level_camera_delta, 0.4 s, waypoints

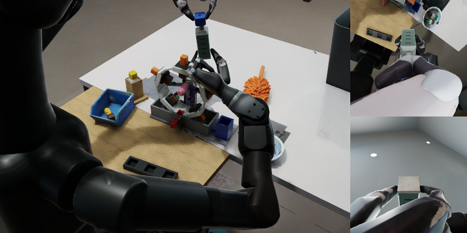R 69 475 806, -1 -39 92, -99 14 5, 32, tips -14 87 168, -12 133 175, -20 99 121, -39 101 117, -57 106 111. L 52 363 773, 11 93 -35, 99 -14 -6, 24, tips 8 100 163, 7 147 175, 24 114 117, 31 107 108, 55 106 110. Camera 834, -1 65 76, 100 2 0

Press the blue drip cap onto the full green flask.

R500500500500500500468t500500500l500500500 L500500505500499500476t500500500l500500500
